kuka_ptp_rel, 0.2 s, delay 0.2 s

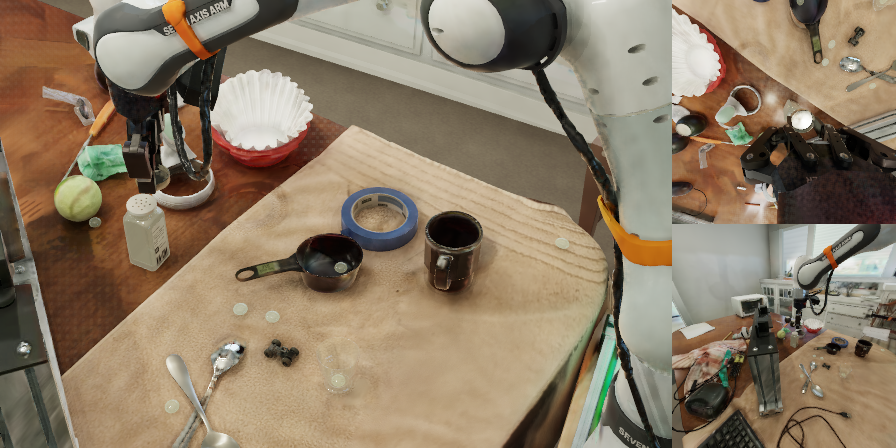R joints -11 30 3 -95 -1 125 -28, 673 -95 154, 1 2 -100, -34 94 2, 44. Camera 38 814 1084, 28 -67 -68, -92 -38 0

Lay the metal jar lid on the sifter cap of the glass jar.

PTP_REL {A1 0.02, A2 0.14, A3 -0.06, A4 0.29, A5 -0.09, A6 -0.46, A7 -0.05}
GRIP(3.0)
